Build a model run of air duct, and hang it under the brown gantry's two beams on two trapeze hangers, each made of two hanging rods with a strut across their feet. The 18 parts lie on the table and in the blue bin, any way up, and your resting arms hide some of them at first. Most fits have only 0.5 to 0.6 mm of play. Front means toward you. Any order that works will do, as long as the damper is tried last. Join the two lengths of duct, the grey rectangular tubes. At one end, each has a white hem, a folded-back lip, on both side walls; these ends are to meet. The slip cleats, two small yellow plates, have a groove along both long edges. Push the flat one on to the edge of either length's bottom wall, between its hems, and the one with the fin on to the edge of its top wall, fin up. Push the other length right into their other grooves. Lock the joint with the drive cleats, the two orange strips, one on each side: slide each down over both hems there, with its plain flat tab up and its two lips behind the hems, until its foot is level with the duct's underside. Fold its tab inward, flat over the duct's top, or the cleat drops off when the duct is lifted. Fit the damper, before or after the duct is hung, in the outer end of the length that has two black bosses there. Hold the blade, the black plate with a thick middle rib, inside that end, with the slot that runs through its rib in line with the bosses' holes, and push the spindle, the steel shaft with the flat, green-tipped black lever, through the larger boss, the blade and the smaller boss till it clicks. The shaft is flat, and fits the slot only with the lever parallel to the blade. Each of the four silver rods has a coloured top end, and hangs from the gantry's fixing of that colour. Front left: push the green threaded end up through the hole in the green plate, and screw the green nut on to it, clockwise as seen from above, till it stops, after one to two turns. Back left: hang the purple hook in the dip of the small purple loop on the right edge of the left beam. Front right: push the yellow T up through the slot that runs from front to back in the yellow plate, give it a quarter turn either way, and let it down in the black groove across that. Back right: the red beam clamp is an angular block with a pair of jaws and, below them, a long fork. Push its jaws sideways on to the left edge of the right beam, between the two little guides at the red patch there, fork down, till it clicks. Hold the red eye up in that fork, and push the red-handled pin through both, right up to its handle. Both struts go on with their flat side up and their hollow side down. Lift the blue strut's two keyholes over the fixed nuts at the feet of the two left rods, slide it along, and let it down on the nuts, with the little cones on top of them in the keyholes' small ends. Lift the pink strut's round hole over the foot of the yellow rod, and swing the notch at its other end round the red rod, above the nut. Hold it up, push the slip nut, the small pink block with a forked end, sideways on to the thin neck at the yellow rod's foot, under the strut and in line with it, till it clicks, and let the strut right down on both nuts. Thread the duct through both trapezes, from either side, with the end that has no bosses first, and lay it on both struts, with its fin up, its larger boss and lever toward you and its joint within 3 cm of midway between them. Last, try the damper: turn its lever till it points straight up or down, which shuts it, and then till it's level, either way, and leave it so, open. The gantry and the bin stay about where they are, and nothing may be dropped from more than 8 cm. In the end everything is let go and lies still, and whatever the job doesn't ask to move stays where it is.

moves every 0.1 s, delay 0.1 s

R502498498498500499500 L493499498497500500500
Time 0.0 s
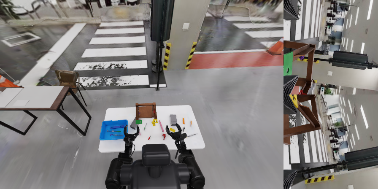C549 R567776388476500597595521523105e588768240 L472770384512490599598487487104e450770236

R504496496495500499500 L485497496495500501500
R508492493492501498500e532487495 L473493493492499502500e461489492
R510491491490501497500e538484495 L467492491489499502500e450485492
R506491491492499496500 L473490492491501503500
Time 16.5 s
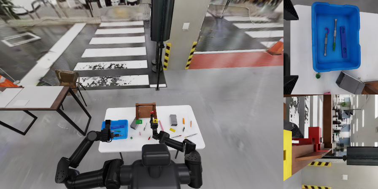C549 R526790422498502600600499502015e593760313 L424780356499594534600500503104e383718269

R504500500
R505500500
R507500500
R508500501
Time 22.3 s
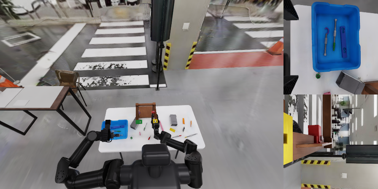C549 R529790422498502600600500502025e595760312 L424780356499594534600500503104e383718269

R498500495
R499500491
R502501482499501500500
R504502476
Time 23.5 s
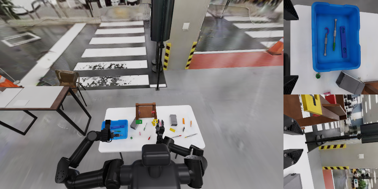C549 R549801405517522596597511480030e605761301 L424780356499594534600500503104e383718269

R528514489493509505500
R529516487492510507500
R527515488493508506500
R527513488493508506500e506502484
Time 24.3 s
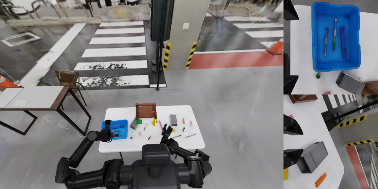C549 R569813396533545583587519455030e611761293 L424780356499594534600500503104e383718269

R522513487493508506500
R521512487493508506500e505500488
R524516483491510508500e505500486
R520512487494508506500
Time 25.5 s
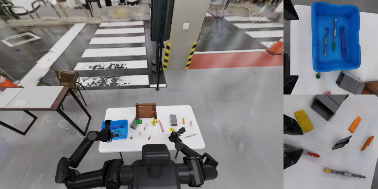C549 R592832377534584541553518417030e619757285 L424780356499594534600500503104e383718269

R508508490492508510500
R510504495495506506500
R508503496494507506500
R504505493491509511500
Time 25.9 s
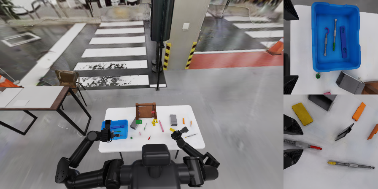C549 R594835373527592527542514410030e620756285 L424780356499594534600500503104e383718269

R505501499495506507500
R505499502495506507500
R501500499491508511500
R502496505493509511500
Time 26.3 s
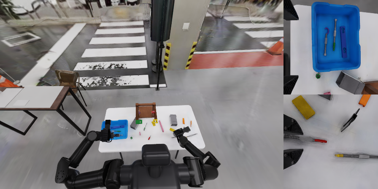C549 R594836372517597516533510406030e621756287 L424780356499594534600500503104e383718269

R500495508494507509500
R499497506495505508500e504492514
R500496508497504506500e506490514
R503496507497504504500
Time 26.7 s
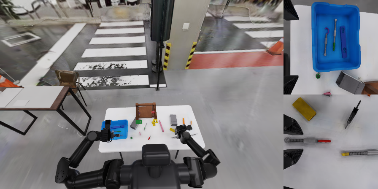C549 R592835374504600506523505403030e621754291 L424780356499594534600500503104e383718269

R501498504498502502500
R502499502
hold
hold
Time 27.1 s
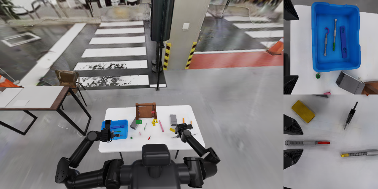C549 R593834375501600504521504402030e621753293 L424780356499594534600500503104e383718269

hold
R501503500
R500505500
R500510500499500499500
R500513500499500498500e499498508
R500514499499500498500e499497509
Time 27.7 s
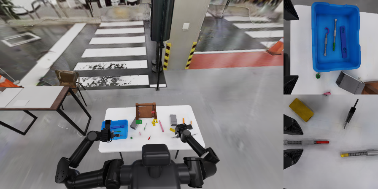C549 R593837375502600503521503402030e620754294 L424780356499594534600500503104e383718269

R502512499
R501509500
R500507500499501499500
R500507500
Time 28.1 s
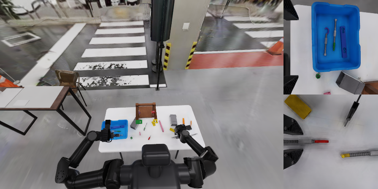C549 R593841375504600502521501402030e619753296 L424780356499594534600500503104e383718269

R500508500e502496505
R501507500e504494505
R503505501
R502506500
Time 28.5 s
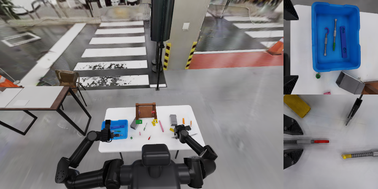C549 R593844375505600502521501402030e619753298 L424780356499594534600500503104e383718269

R501504500500500500470
R500501500500500501470
R500500500500500500479
R501500500500500500488
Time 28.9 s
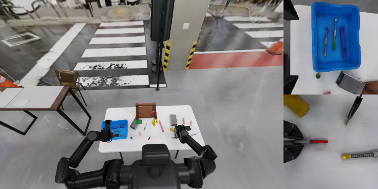C549 R593845375504600502521501402013e619753298 L424780356499594534600500503104e383718269

R501500500500500500488
R501500500500500500488
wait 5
R500496500
R500491500
R498482500
R497476500501500500490
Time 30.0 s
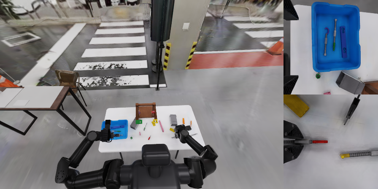C549 R593843374505600501521500402013e620752298 L424780356499594534600500503104e383718269

R493477498504497498490
R488481494507494495490e512490494
R480487491509491493490e509493494
R476490491511489491490
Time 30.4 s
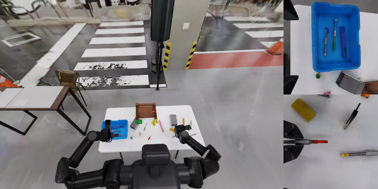C549 R591834374510599509525507403013e624749296 L424780356499594534600500503104e383718269

R473492492512488491490
R473494492511488491490
R474495495511489491490
R473495498511489491490
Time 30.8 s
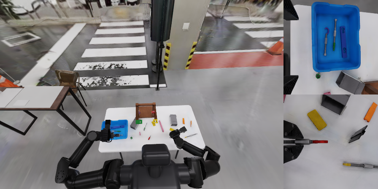C549 R583830373521593530542519411013e623750293 L424780356499594534600500503104e383718269

R473495499511489491490
R473494501511489491490
R474494504511489490490
R475494506512489490490
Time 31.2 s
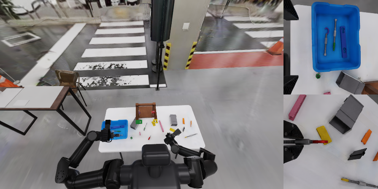C549 R573827374527583549559526423013e619755293 L424780356499594534600500503104e383718269

R476494509512489490490 L506504501501501500460
R476495510511489490490 L513508501503503499460
R478494513510491491490 L524513501505505499460
R480494513510491492490 L530517502506505498460
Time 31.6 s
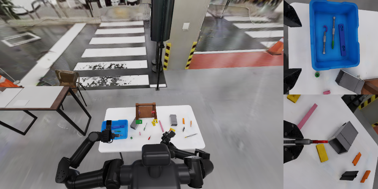C549 R564824378529568567573529439013e613759294 L427783357500593537600500500076e383719269

R485495511508493494490 L528515500505505498463
R487497510507494494490 L528516500505505498473
R485495514508493493490 L531518502506506497486
R484495514508493493490e487509497 L534519500506506497500
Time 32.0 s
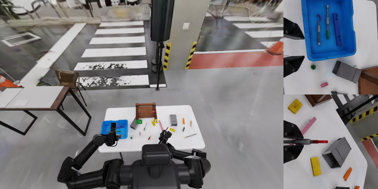C549 R556821384527555579583528452013e608762296 L439790358506589546600498492032e385723268

R484495515508493493490e487509496 L533519501506505497500
R485496515508494494490 L535519501506506497500
R486495516508493494490 L534519501506506497500
R485495518508493493490 L535518501506506497500
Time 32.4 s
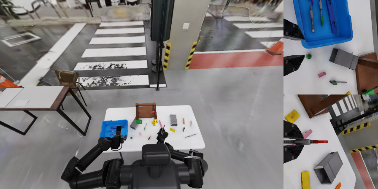C549 R550819390523542588590525464013e603765296 L451798360512583554599497484032e387731268

R484494519508493493490 L535519501506506497500e512527500
R484494519508493493490 L534518501506506497500e513526499
R485494521508493493490e486505504 L533518500505506497500
R484495522509493493490e484505504 L534519501506505497500
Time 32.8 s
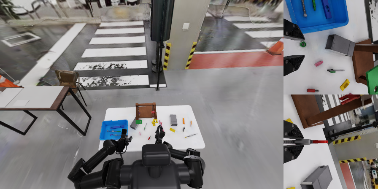C549 R543816398517529594596519477013e598766299 L464805362519577560597496475032e393741267

R486495521508494494490 L532519501506505498500
R486495523508494493490 L533520500505505497500
R484492525509493493490 L532520502506505497500
R485493525509493493490 L532520501505505498500
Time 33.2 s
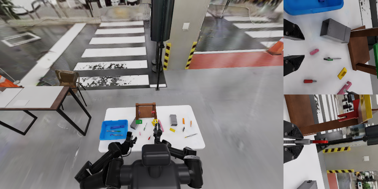C549 R537814407509516598599512489013e591767303 L476812363525570567595496468032e399751266

R487494525508494493490 L532520500505506498500
R486494526508494494490 L533519502506506497500
R486493525508494494490 L531521501505505498500
R491495519506496495490 L531521501505505498500
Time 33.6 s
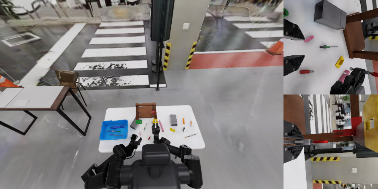C549 R531812416502506600600505498013e584767306 L487819364532564570592497461032e405757265

R494496514504497497490 L532521502506505498500
R495497511503497498490 L531521501506505498500
R497497507 L519513499503503498500
R499497503 L514511500502503499500
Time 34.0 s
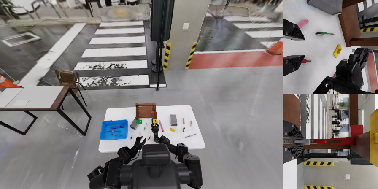C549 R529812422497501600600500503013e578767309 L499827365539557572589498454032e413764266

R498498501 L516510503504503499500
R498498501 L518511501503503499500
R498498500 L515510500502502499500
R499497500 L512507502502502499500
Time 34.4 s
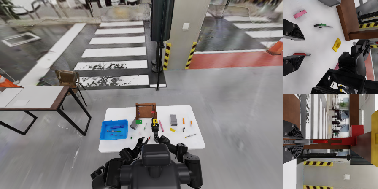C549 R529812422497501600600500503013e577767309 L505830366542553574587499451032e417766267

R499498500 L509506501
L506504501502501500500
L507503501
L508505500501501499500
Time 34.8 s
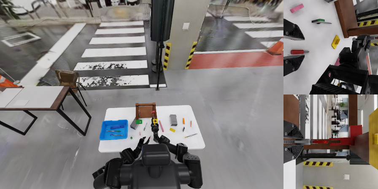C549 R529811422497500600600500503013e577766309 L508832366543552574586500449032e419768267

L508503501501501499500
L507504501501501500500
L505502501
L503501500
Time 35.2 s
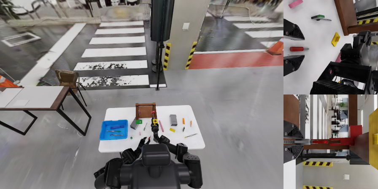C549 R529811422497500600600500503013e577766309 L510833367544551574586500448032e421769268

L501499501
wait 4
L502502501
L502504502
L503509504
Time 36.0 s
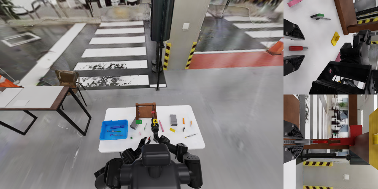C549 R529811422497500600600500503013e577766309 L511834367545550574586500448032e422769268

L504512505
L505513505
L504512505
L502508504
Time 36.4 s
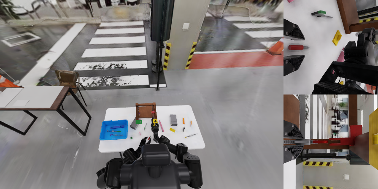C549 R529811422497500600600500503013e577766309 L513838369545550574586500448032e425771269

L501507504
L502506504
L502506503
L501506503
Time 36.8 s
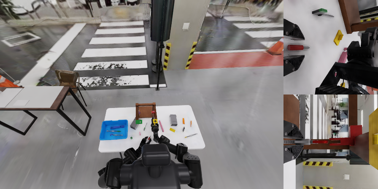C549 R529811422497500600600500503013e577766309 L513840371545550574586500448032e427772271

L501506503
L502506503
L501504501501500500468
L500502500501500500468
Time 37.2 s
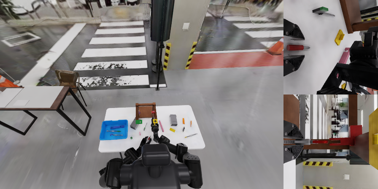C549 R529811422497500600600500503013e577766309 L514842372545550574586500448027e429772272

L500501500500500500477
L500501499500500500489
L500501499500500500489
L500501499500500500489
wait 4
L500497499
L500493500
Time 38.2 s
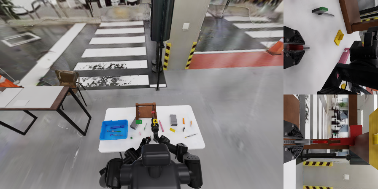C549 R529811422497500600600500503013e577766309 L514842372545549575586501448012e429772271

L499483501
L498474503
L494468507505502501490
L491468509508503503490
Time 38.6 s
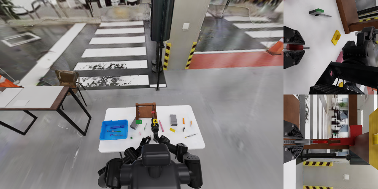C549 R529811422497500600600500503013e577766309 L513835372545549575585502447012e425770272

L486471514512504506490
L486472517515506507490
L486475517515507508490
L487476517515506509490
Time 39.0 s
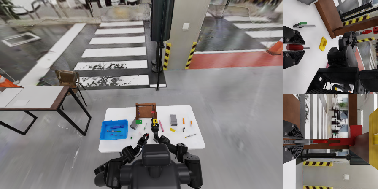C549 R529811422497500600600500503013e577766309 L507825377546540579579521443012e418767274

L489475518516506508490
L490476517516507508490
L490480517516506509490
L491481518516506509490e495495508
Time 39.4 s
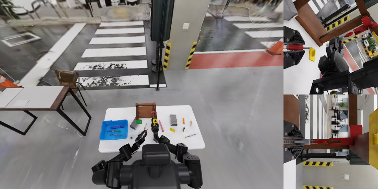C549 R529811422497500600600500503013e577766309 L503816384549528582570544443012e414764277

L493481517515506508490
L491482519515506508490
L493482519516506509490
L495483518516506509490
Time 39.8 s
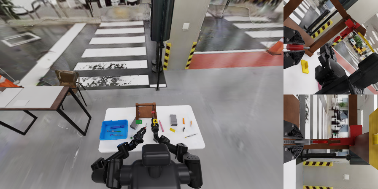C549 R529811422497500600600500503013e577766309 L501810390555516582558564449012e413762281

L497483518516506508490
L497484518515506508490
L499485518515506509490
L502484518516506509490
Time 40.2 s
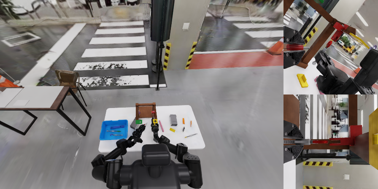C549 R529811422497500600600500503013e577766309 L501804396561506579544581460012e413761288

L503485519516506508490
L504486518516506508490
L505487519515506508490
L507487518515507508490
